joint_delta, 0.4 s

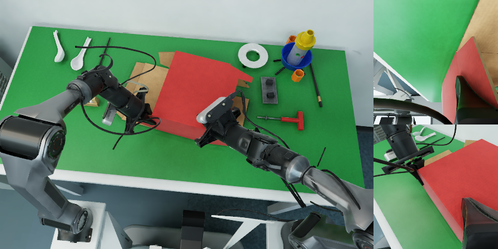R joints 45 82 -41 -45 -3 45, 277 -25 160, 56 60 -57, 72 -70 -2, 0. L joints -9 105 -62 -40 58 -67, 294 126 74, -10 -54 -84, 99 -17 0, 3. Camera -30 1 861, 38 2 -93, 7 -100 0

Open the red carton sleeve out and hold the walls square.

R505538530847450151500 L500500500500500500497
